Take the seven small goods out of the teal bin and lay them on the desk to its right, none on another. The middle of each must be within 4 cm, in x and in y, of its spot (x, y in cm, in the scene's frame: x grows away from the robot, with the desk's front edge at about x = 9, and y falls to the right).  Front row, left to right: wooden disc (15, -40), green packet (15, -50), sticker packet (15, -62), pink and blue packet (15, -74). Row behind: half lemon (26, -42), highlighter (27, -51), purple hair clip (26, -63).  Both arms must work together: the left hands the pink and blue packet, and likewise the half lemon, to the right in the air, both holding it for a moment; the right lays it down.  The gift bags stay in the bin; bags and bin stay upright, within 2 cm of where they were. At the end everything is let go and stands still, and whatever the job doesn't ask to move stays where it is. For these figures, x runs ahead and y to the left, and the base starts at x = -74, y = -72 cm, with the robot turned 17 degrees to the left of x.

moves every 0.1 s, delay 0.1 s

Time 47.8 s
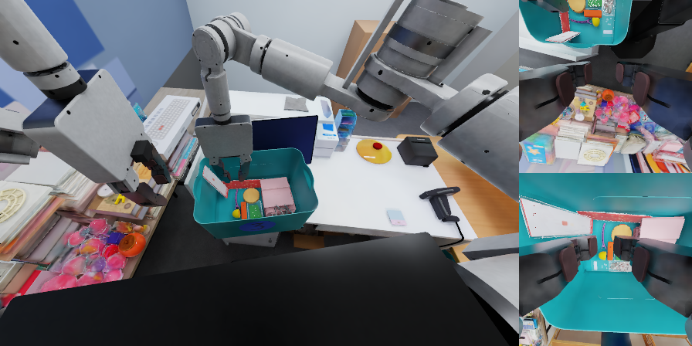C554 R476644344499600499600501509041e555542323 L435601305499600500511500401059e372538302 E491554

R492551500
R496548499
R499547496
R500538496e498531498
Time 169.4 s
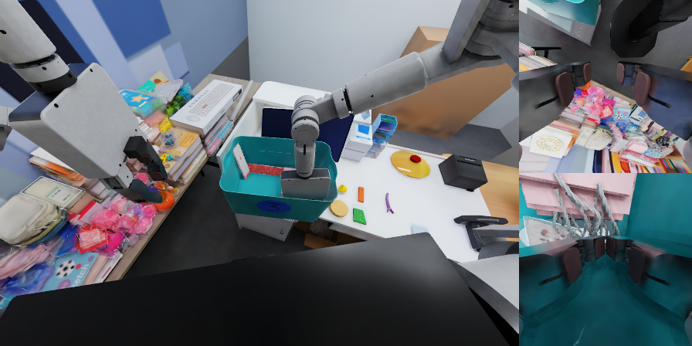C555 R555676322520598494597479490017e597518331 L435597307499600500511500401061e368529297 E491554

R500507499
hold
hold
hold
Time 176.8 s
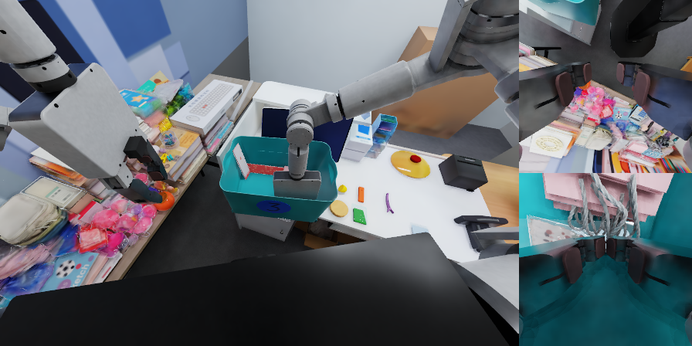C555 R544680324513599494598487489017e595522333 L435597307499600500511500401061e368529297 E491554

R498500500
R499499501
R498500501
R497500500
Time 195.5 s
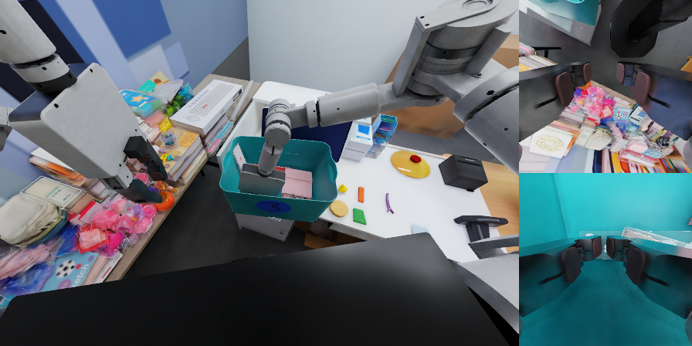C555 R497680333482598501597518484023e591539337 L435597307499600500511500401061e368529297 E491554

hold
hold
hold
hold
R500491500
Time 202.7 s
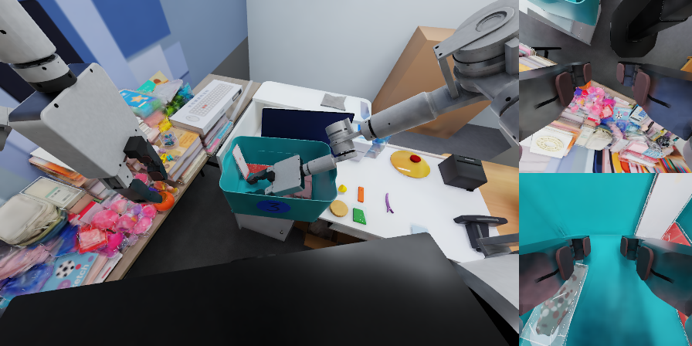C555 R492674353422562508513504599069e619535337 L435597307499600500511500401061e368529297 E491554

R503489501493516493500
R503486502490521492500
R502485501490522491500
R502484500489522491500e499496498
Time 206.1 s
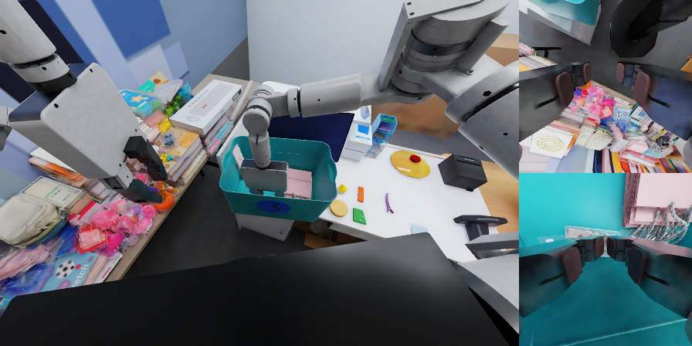C555 R517675331513599497597487478019e579535333 L435597307499600500511500401061e368529297 E491554

R500507500
hold
hold
hold
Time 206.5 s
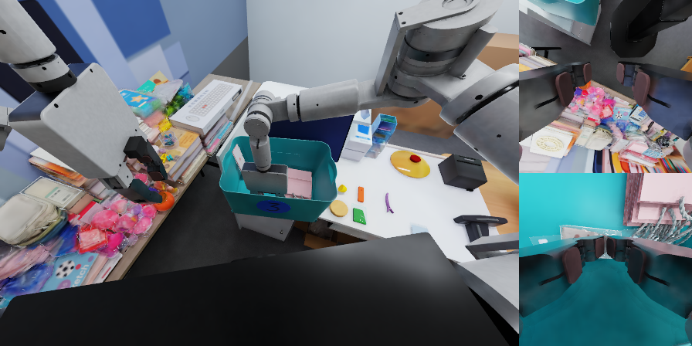C555 R517677331513599497597486478019e579537333 L435597307499600500511500401061e368529297 E491554

R500501500
hold
R500501500
R500502500
R500502500e501510502
R500502499e502511503
R499503497
R500502500
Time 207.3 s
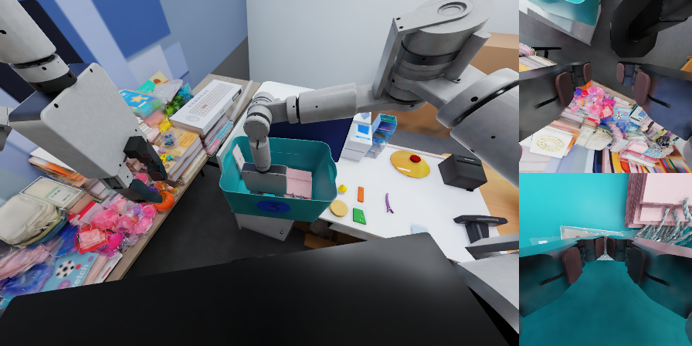C555 R517678331513599497597486478019e579540334 L435597307499600500511500401061e368529297 E491554

R500502500499501499500
R500503500
R500503499
R500500500
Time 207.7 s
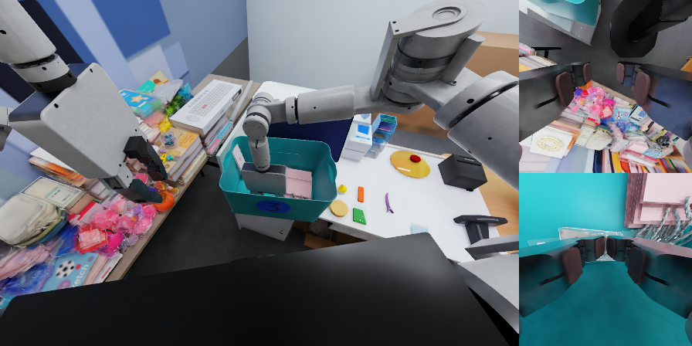C555 R517678331514599496596485476019e578541334 L435597307499600500511500401061e368529297 E491554

R500500500
hold
R500499500
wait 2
R499500502
R497500503
R495500505500499501500
R494500507
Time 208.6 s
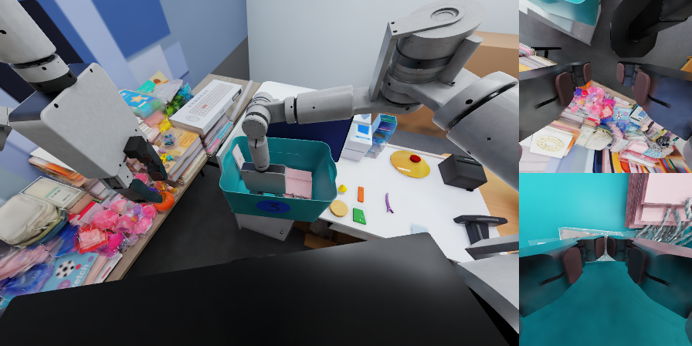C555 R516678332514599496596486478019e578542334 L435597307499600500511500401061e368529297 E491554

R493501509500498501500
R491501510500497501500e499511501
R491501510500497501500e498512501
R490501509500498502500
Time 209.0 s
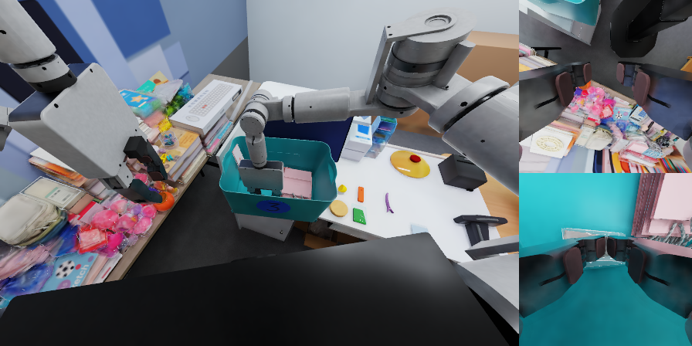C555 R513679336513599497597487481019e577544334 L435597307499600500511500401061e368529297 E491554

R491501511500498501500
R491501511500497501500
R490500510500497501500
R491500510500497501500
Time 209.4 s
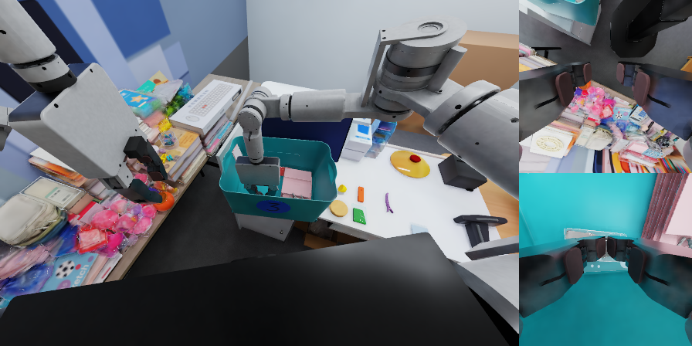C555 R509679341511599497598489485019e575546333 L435597307499600500511500401061e368529297 E491554

R490501511501497501500e496511499
R491501511501498501500e496512499
R490501509499498502500
R491501510499497501500
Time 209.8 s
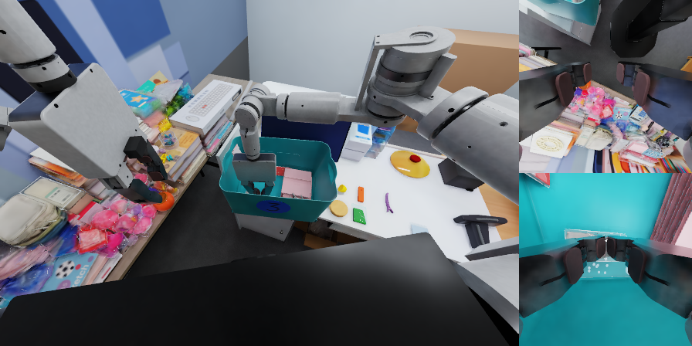C555 R505679347509600498599491490019e573550332 L435597307499600500511500401061e368529297 E491554

R491501511500497501500
R490500510
R491500510500498501500
R490500510500497501500
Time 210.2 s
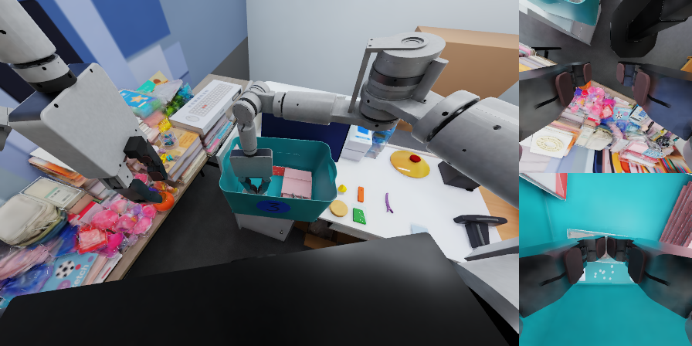C555 R501679351508600499600492494019e570551331 L435597307499600500511500401061e368529297 E491554

R495500506
Re501505500
R499491499e503501501
R497482498
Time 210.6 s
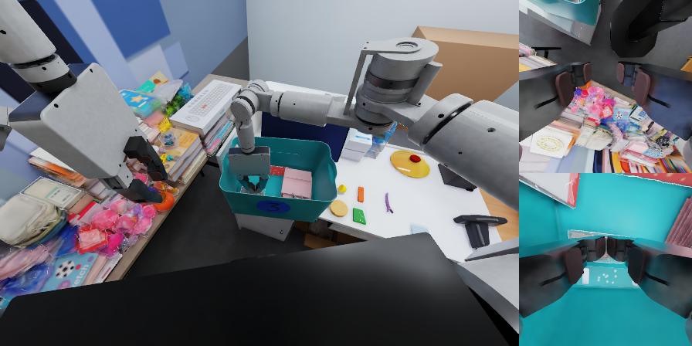C555 R499679353507600499600493496019e570551331 L435597307499600500511500401061e368529297 E491554

R497486499504491505512
R496492500509483509512
R501495500511479510500
R500496500511477512500
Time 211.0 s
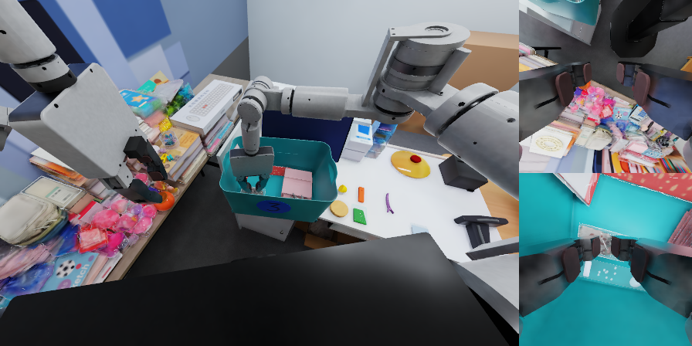C555 R497674352497600508599502513032e580548335 L435597307499600500511500401061e368529297 E491554

R501497500511477512513
R500498499512477512513
R499498499512477512500
R500498499511477512500
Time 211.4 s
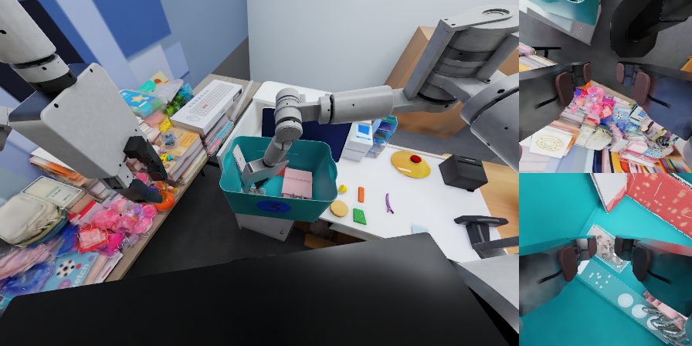C555 R495673352473594521586515549045e603544338 L435597307499600500511500401061e368529297 E491554

R500498499511477512513e557513497
R501499500511477512514
R500499499511478512500
R501500501511478511500
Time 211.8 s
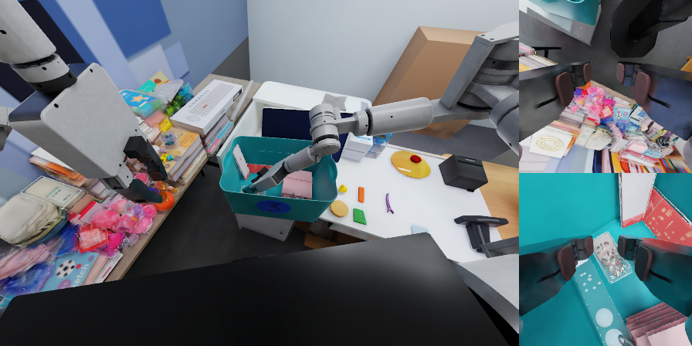C555 R493670353444580522554516582057e629550336 L435597307499600500511500401061e368529297 E491554

R501501500511478511512
R500501502511479512514
R502503502509481511500
R500502504510480512500e544586463
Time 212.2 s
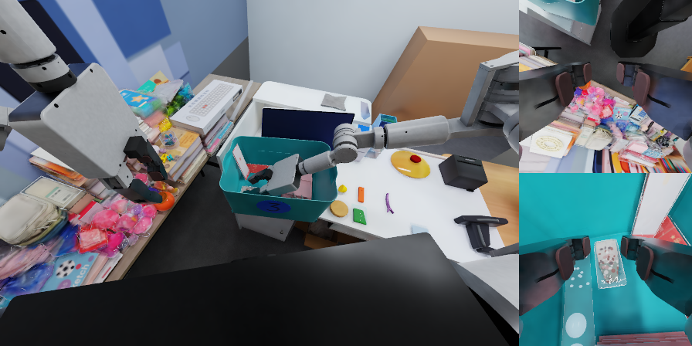C555 R491670350428568512523508597068e644561330 L435597307499600500511500401061e368529297 E491554

R501507506507486510500e531575467
R503514506504492507500e518555475
R504512503501498503500e507527487
R501504500
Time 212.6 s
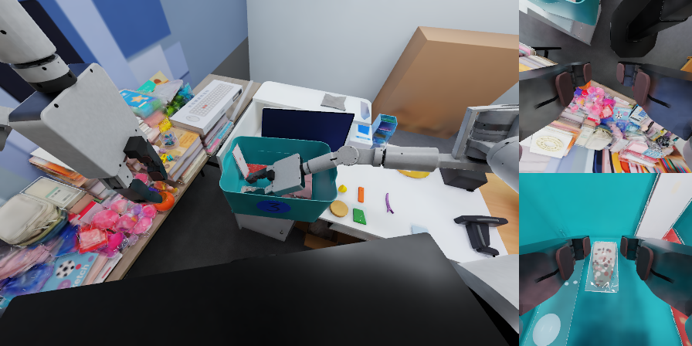C555 R491673352421561507511503599069e652579323 L435597307499600500511500401061e368529297 E491554

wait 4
R500500500
R500501499
R500502499
R499503499
R499502499
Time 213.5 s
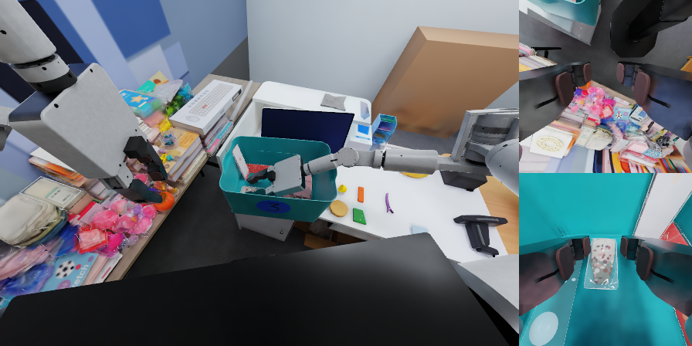C555 R492674352421561507511503599069e653581322 L435597307499600500511500401061e368529297 E491554

R499502499
hold
R500501499
R500502499
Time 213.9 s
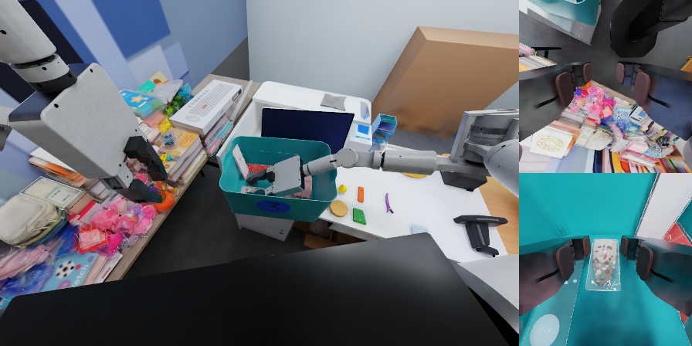C555 R491675352421561507511504599069e652582322 L435597307499600500511500401061e368529297 E491554

R500503499
R499502500
R499502500
hold
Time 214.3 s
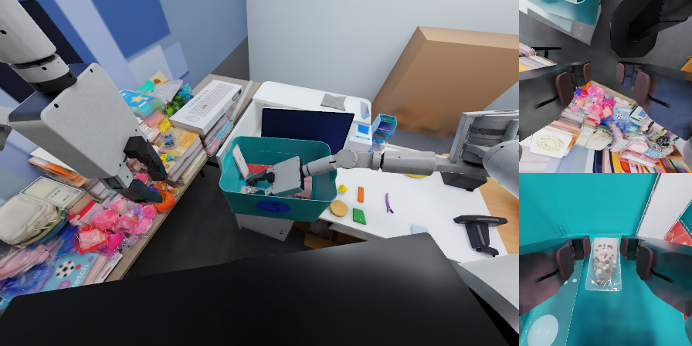C555 R491676351421561506511504599069e652582322 L435597307499600500511500401061e368529297 E491554

R500502499
R500502500
R500502500
hold
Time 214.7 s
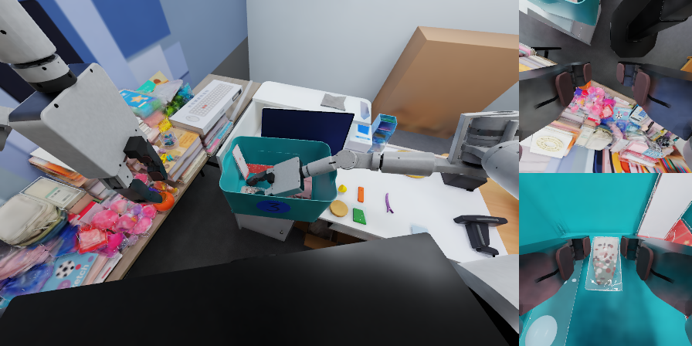C555 R491677351421561507511504599069e652583322 L435597307499600500511500401061e368529297 E491554

R500501500
R500501500
R500502500
hold
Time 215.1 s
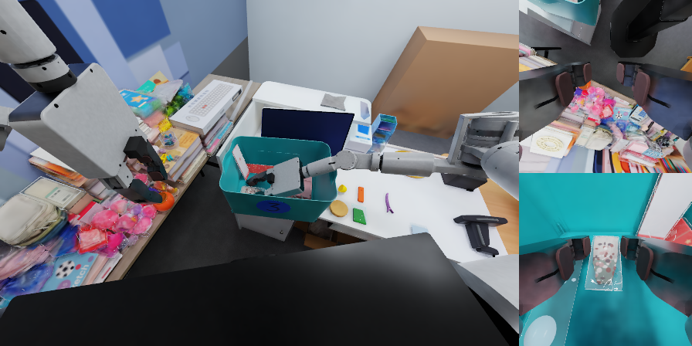C555 R491677351421561507511504599069e652583322 L435597307499600500511500401061e368529297 E491554

hold
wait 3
R499501500500500500494
R499502500500500500494
R500502500500500500493
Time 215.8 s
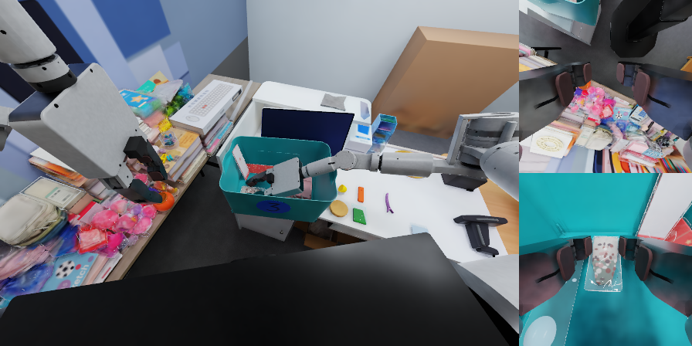C555 R490677351421561507511503599062e652584322 L435597307499600500511500401061e368529297 E491554

R499501500500500500494
R499500500500500500506
hold
R500498500
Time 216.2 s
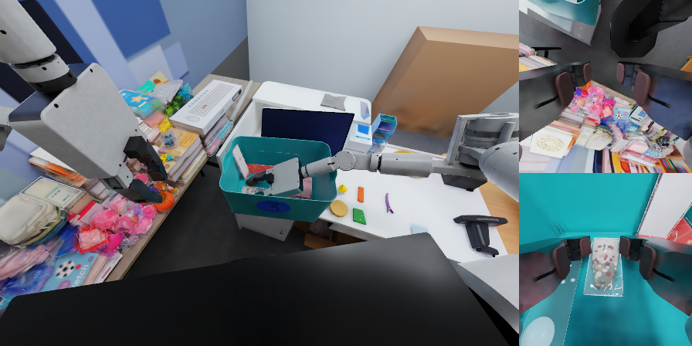C555 R490678351421561507511503599054e651584322 L435597307499600500511500401061e368529297 E491554

R500496500
R501491500
R502488500
R505481501
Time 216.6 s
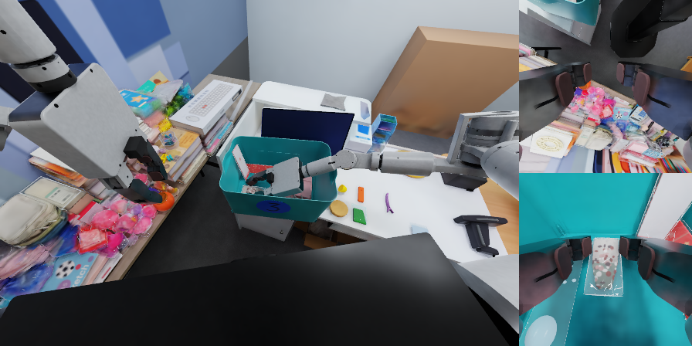C555 R490676351421561507511503599055e652582322 L435597307499600500511500401061e368529297 E491554

R507474501
R506476501
R504480501
R502490501
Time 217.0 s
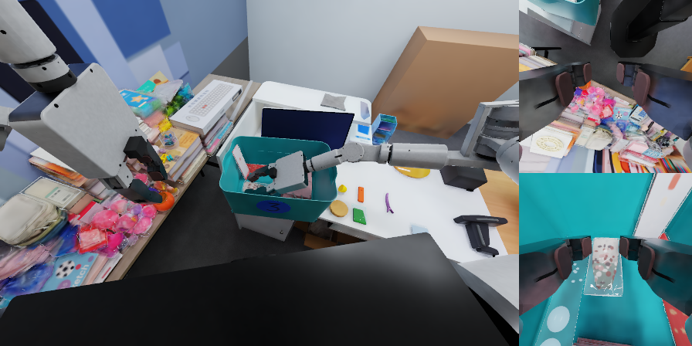C555 R493666351421561507511503599055e655576322 L435597307499600500511500401061e368529297 E491554

R501497501
hold
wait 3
R508492499
R516484499
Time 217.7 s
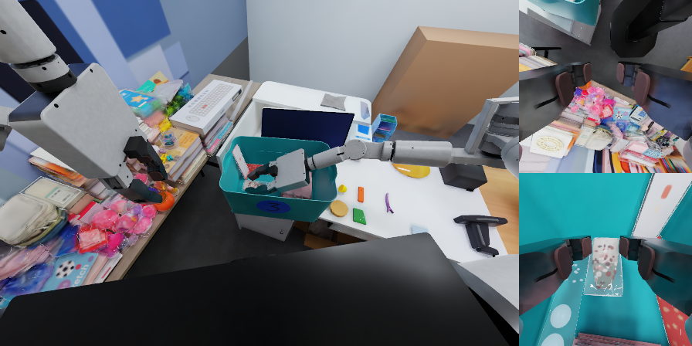C555 R494664351421561506510503599055e658573321 L435597307499600500511500401061e368529297 E491554

R524478499
R528473499
R531471500
R532469500
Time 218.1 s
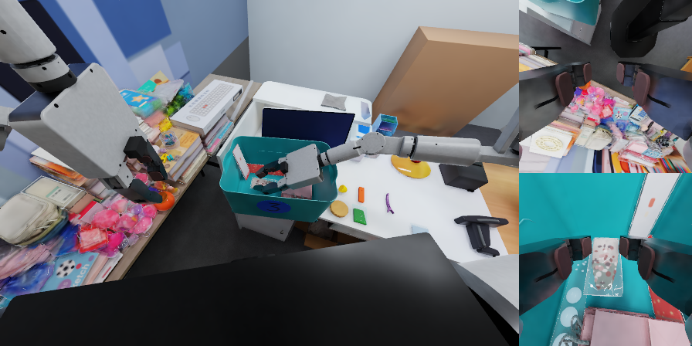C555 R504655350421561506511504599055e666567316 L435597307499600500511500401061e368529297 E491554

R533468500
R533468499
R534468500
R534468500
